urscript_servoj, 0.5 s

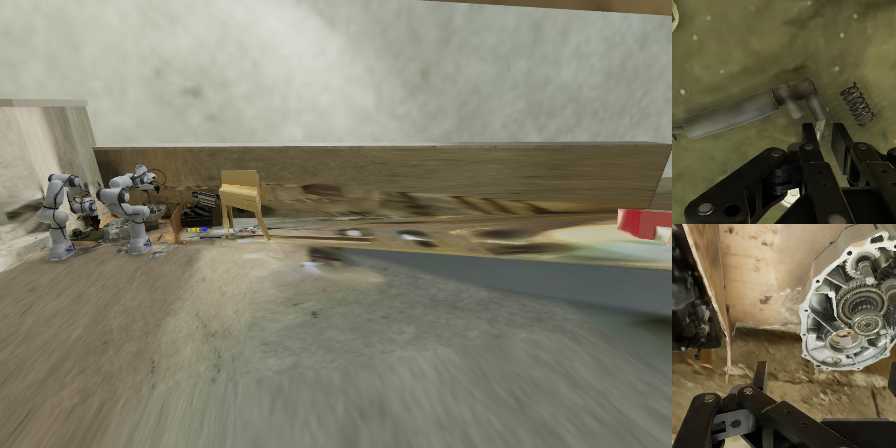R joints -3 -63 -8 -160 -4 127 -8, 352 -363 418, 51 -1 -86, 1 100 -1, 88. L joints -22 24 19 -134 -17 159 107, 529 299 29, 5 3 -100, 99 -14 5, 17. Camera -2819 -1555 1229, 92 -17 -36, -19 -98 0
servoj([-0.0500, -1.1081, -0.1426, -2.7868, -0.0648, 2.2166, -0.1385]) # right
rq_move(0) # right
servoj([-0.3828, 0.4185, 0.3232, -2.3328, -0.2909, 2.7802, 1.8761]) # left
rq_move(205) # left

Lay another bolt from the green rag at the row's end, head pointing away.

servoj([-0.4044, 0.3989, 0.3299, -2.3519, -0.2823, 2.7756, 1.8539]) # left
rq_move(255) # left
